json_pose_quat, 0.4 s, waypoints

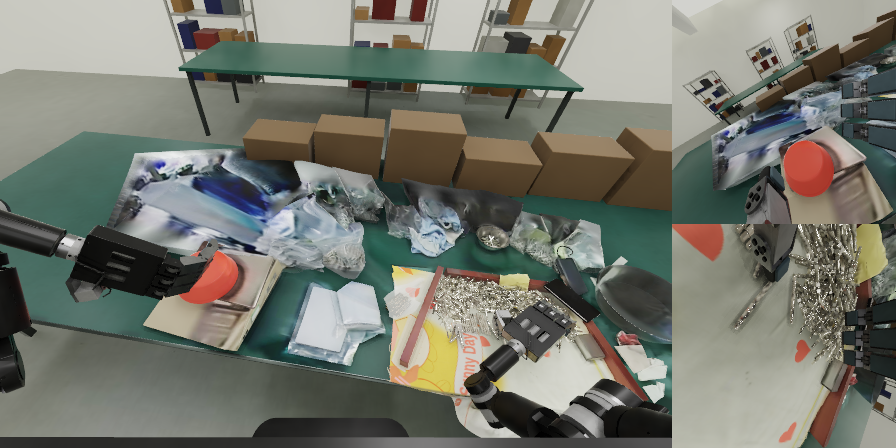R 466 -591 27, 5 -16 -99, 10 98 -15, 114, tips -113 -42 143, -162 -174 129, -137 -196 130, -109 -214 123. L 477 410 384, 90 29 -33, 30 -95 -2, 114, tips -112 41 144, -161 174 130, -136 197 129, -109 215 122. Base. Camera 42 0 908, 72 -1 -70, 0 -100 1
{"right": {"position": [0.466, -0.591, 0.027], "rotation": [0.030, 0.050, 0.995, -0.078], "gripper": 0.114, "thumb": [-0.113, -0.042, 0.143], "index": [-0.162, -0.174, 0.129], "middle": [-0.137, -0.196, 0.130], "ring": [-0.109, -0.214, 0.123]}, "left": {"position": [0.477, 0.410, 0.384], "rotation": [0.098, -0.808, -0.118, -0.569], "gripper": 0.114, "thumb": [-0.112, 0.041, 0.144], "index": [-0.161, 0.174, 0.130], "middle": [-0.136, 0.197, 0.129], "ring": [-0.109, 0.215, 0.122]}, "base": [0.000, 0.000, 0.000]}

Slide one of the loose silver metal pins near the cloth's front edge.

{"right": {"position": [0.459, -0.592, 0.027], "rotation": [0.032, 0.050, 0.995, -0.077], "middle": [-0.136, -0.195, 0.131]}, "left": {"rotation": [0.097, -0.808, -0.118, -0.570], "index": [-0.160, 0.174, 0.130], "middle": [-0.135, 0.196, 0.130]}}
